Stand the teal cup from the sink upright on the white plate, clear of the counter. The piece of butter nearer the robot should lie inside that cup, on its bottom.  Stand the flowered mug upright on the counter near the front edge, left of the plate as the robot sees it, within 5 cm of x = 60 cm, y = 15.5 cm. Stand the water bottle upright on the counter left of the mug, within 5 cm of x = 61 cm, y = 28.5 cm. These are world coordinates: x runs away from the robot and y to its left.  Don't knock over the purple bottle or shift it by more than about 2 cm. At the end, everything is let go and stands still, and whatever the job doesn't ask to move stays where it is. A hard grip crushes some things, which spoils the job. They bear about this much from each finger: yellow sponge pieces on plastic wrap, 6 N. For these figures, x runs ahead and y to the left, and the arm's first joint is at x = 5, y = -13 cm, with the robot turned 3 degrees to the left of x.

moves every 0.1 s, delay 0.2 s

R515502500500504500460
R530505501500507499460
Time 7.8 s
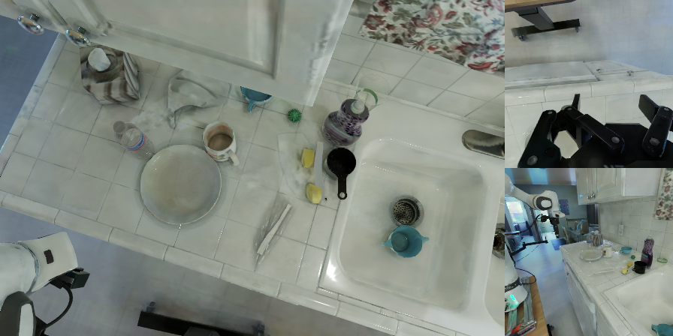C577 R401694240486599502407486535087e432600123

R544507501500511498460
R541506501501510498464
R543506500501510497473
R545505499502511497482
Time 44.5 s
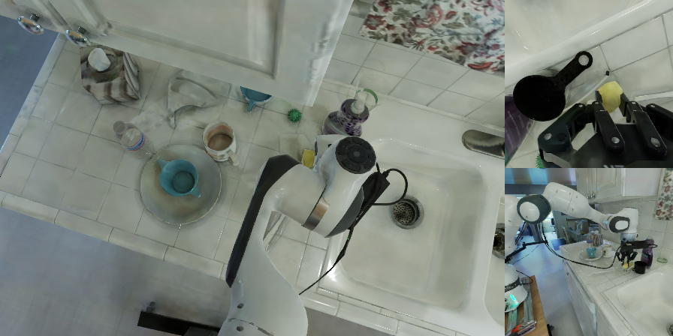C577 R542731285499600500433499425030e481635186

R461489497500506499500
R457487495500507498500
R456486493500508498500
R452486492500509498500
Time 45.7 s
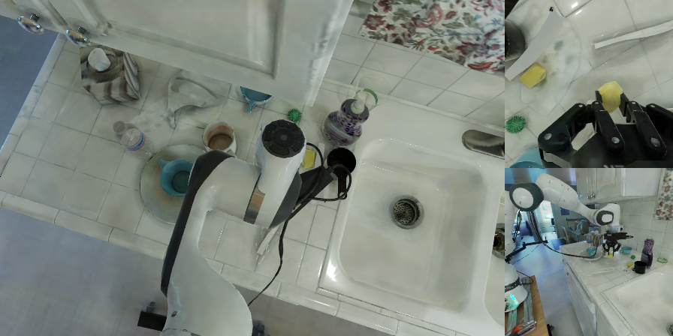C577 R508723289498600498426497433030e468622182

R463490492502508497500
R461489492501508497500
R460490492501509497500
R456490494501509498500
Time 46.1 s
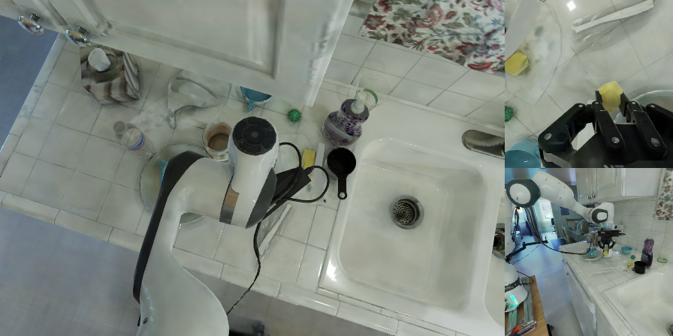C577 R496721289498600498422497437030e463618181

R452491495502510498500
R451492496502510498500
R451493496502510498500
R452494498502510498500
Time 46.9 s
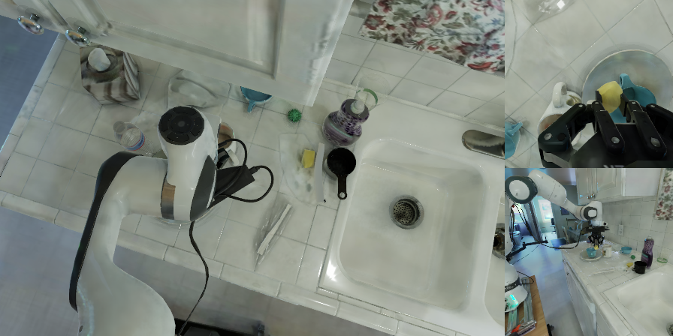C577 R468717292498600498415497447030e454615179

R467511501502508498500
R472521501502508498500
R483521500502506497500
R491528499502505497500
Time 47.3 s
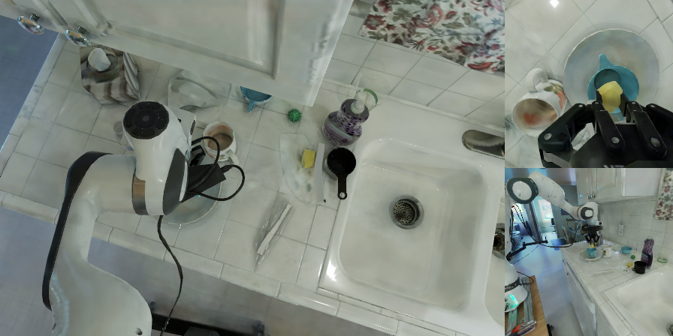C577 R454719294498600498413497452030e451615181

R498530499502504497500
R503531499502504497500
R504529499501503497500
R505524499502503496500
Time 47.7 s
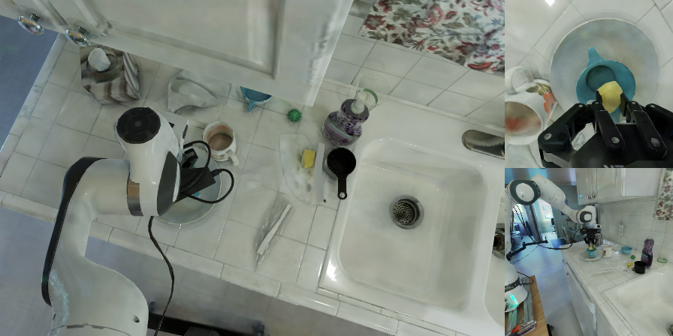C577 R452726294496600498412496453030e451617183

R505518499502503496500
R505515498502503496500
R505513498502503496500
R506512498502503496500
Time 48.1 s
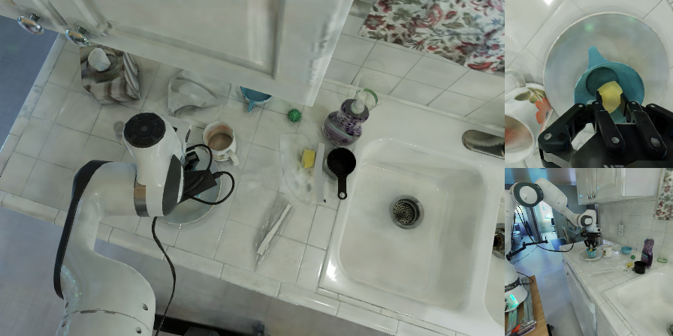C577 R451731294496600498412496453030e452618185

R506512498502503495500
R505512497502503495500
R505511497502503495500
R504510497502503496500
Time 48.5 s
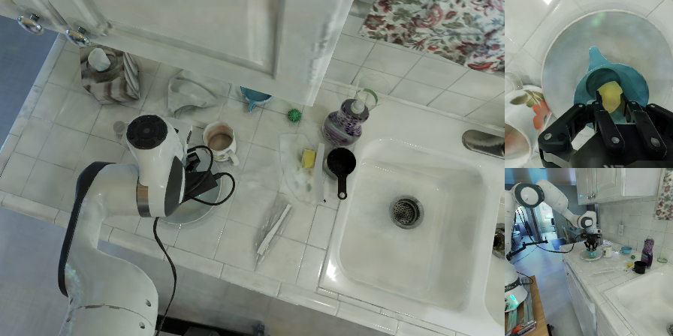C577 R452734294496600498412496453030e452619186

R505507498502503496500
R505505498502503496500
R505504498502503496500
R505504498502502496500
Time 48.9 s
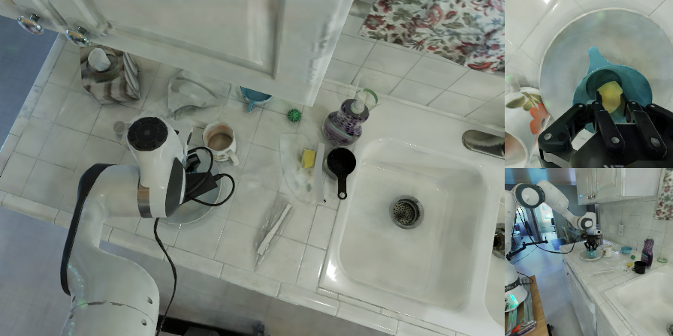C577 R452735294496600498412496453030e453619186

R505504498502502496500
R504503497501502496500
R502501496501502497500
R501498497
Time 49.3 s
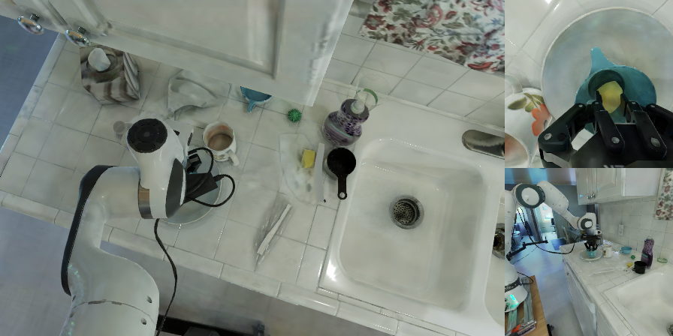C577 R453737294499600500411499455030e452619186

R501497496
R501497497
R501497498
R500498499
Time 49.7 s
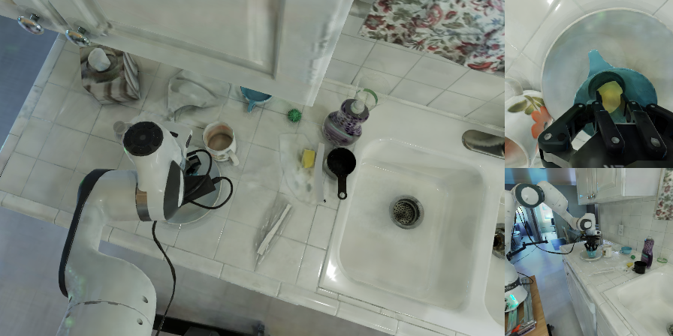C577 R453737294500600500410500456030e451619186

hold
hold
hold
hold
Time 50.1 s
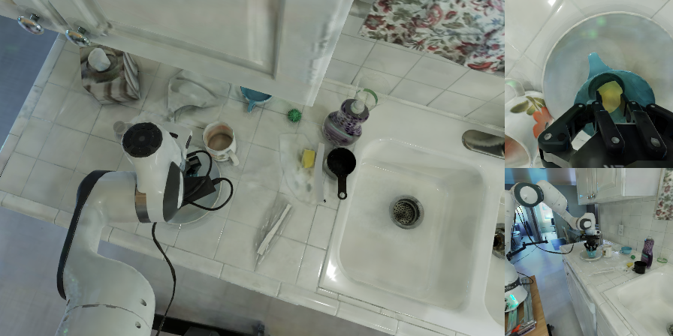C577 R453736293500600500410500456030e451618185

R500500501500499501510
R500500501500499501510
R500500501500499501508
hold
hold
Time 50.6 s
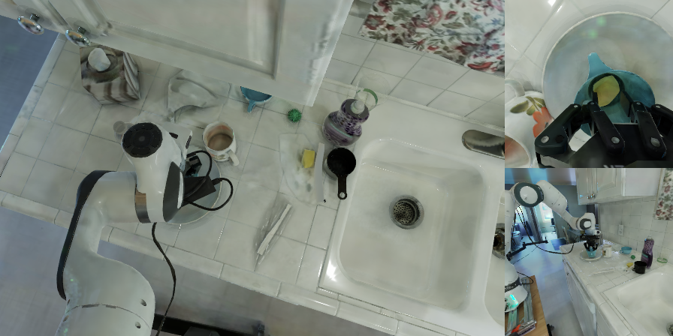C577 R453736293500600500410500456040e451618185

hold
R500478501
R500455501
R501442501
R501437500500501502500
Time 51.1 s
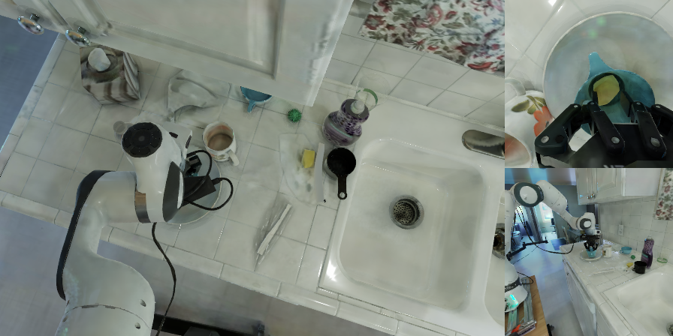C577 R453733294501600501411501455040e451617184

R507445503502503503500
R514455506504504504500
R524470511506506505500
R530481515508508506500
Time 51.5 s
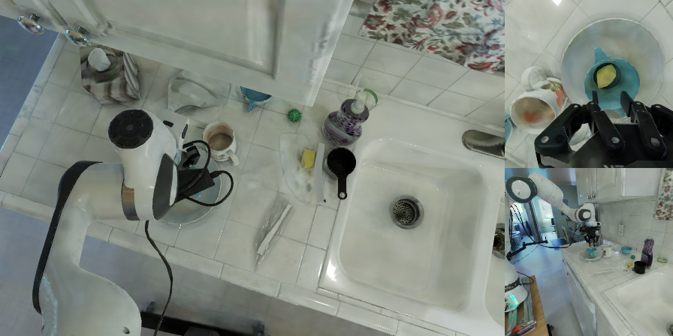C577 R456715296501600505409503458040e450613179

R536491520511510507500
R539496524514511507500
R534500522513509506500
R534503522513509506500
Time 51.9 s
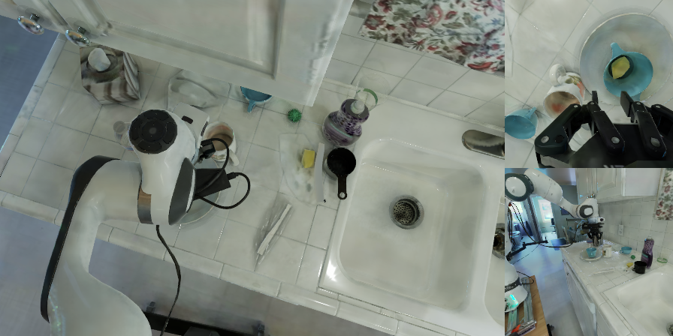C577 R466709301498599516405503467040e452612176

R531505522512509505500
R530505522512509505500
R520506516508506504500
R517505514507505504500
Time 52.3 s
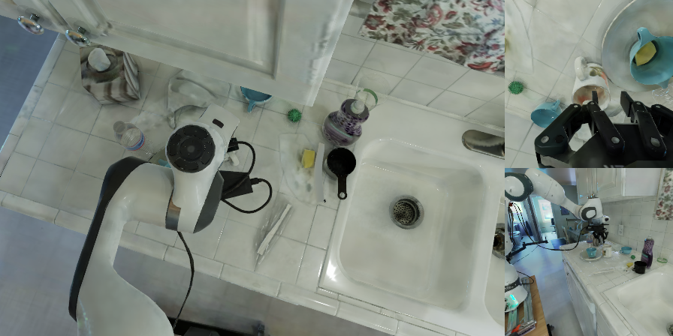C577 R477709307497596529403503478040e455613176

R514505513507504504500
R514504513507504504500
R514505511506503503500
R511505509505502503500
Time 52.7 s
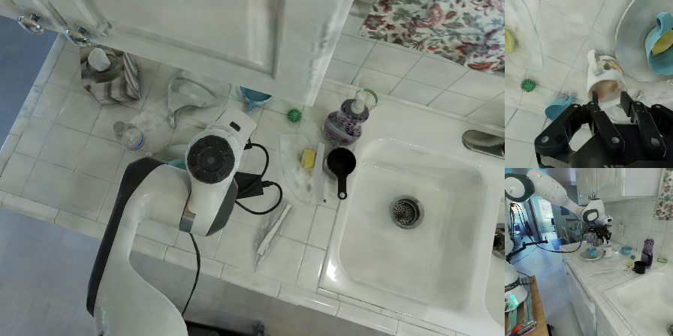C577 R483709311496593537401502484040e457614177

R509505509504502503500
R507505508503502503500
R507505508503502503500
R507505509504501503500
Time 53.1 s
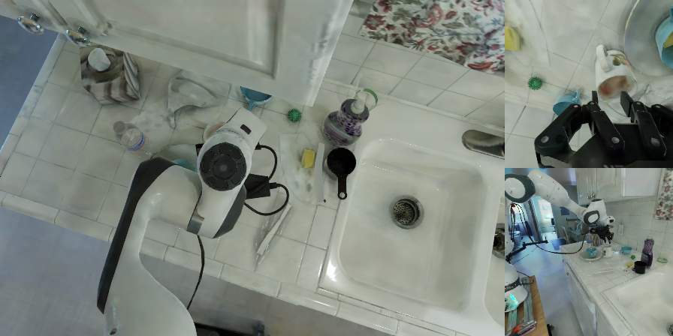C577 R486709312496591540401502487040e458614177

R506505508503501502500
R503505507502500502500
R500505506
R499504506
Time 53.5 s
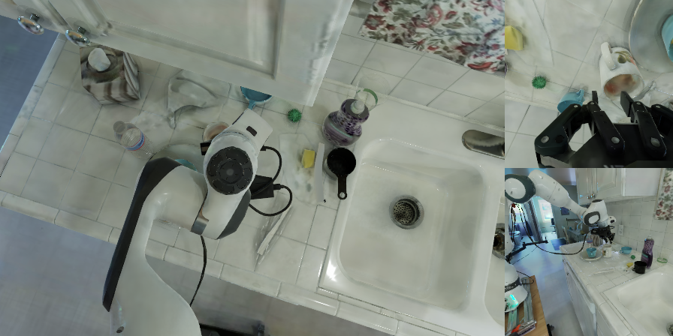C577 R489709313497590542401501489040e459615178

R499504506
R499504506
R499503505
R499502505
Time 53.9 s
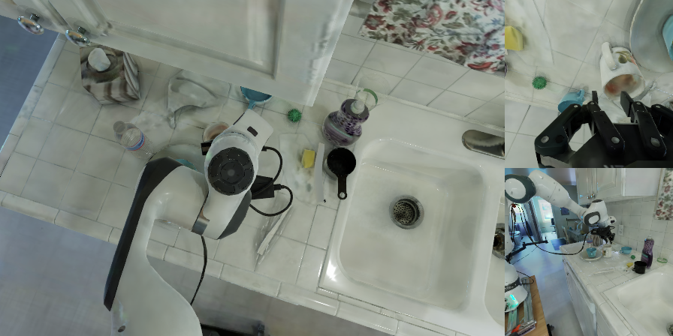C577 R489710313496590543401501489040e459615178

R500501504
R500499503
hold
hold
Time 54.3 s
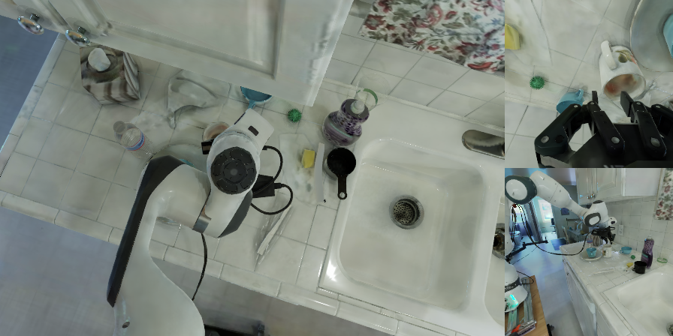C577 R488710314495590543401500488040e460616179

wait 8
R499513504
R498526511
R498538517
R498544524
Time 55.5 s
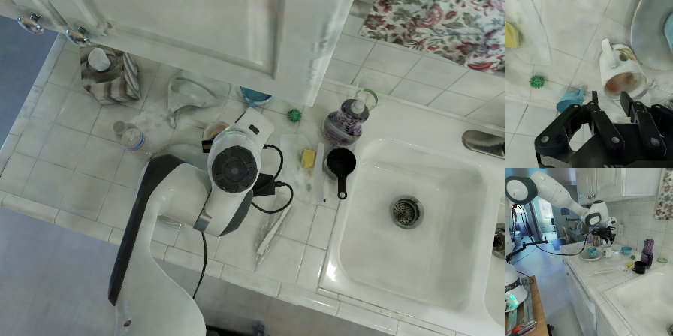C577 R488712314494590543401499488040e461617180

R499536523
R501526520
R503516517501500497500
R504508513501501497500
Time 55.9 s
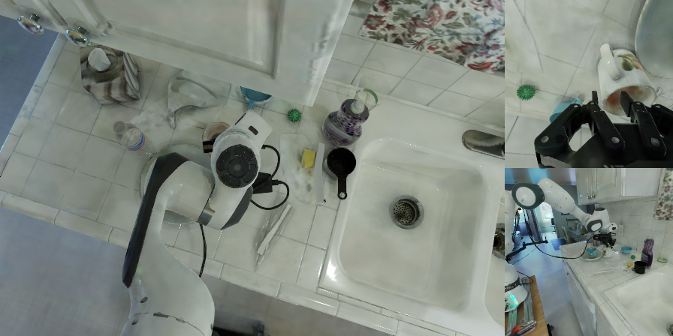C577 R487723318492590542401497488040e463622185

R504505511501501497500
R503504508501501497500
R503503507501501496500
R503502506501501496460
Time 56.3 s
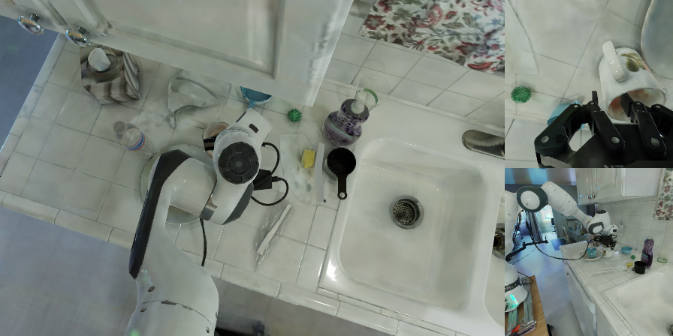C577 R487725320492590543401497488040e464624187

R503501505501501496460
R503501505500501497463
R504502504500501497473
R503502504500501497482
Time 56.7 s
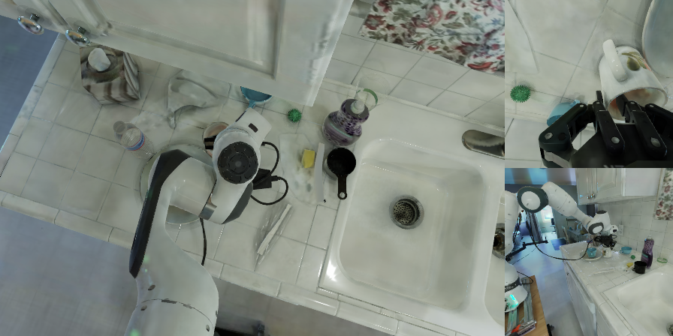C577 R487725321493590543401498487014e463624188

R501502503500501498491
R501496502500501499491
R501490501500501500491
R501476501
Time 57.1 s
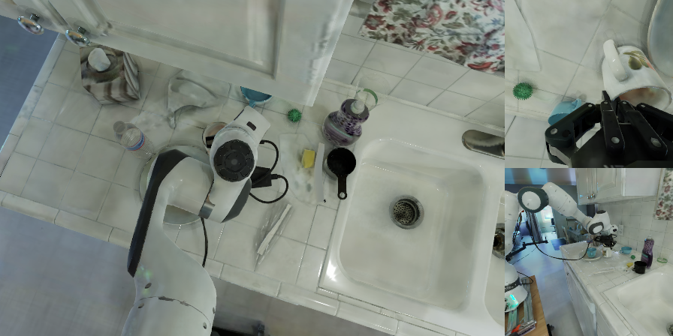C577 R487725321495590543401500488009e463624188

R501462501
R500464500
R499470496
R497479493
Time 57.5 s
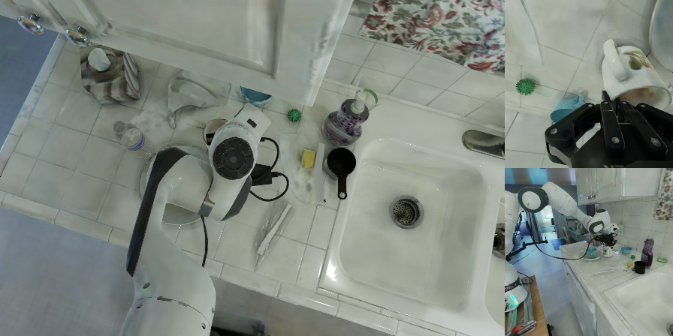C577 R488721323496590544401501488009e463624188

R497486492
R497489492
R497489492
R498489493
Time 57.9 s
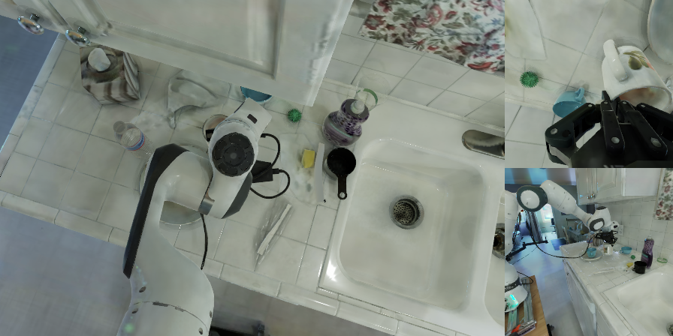C577 R488719324496590544401501488009e462623187

R499490494
R499494495
R500499496
R500503497
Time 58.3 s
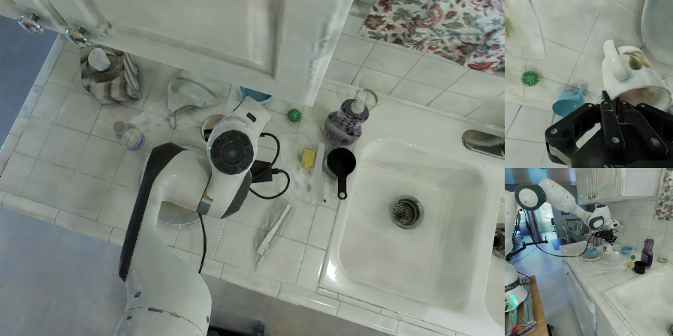C577 R487715322495590543401500488009e461622186

R500504498
R500503499
hold
hold
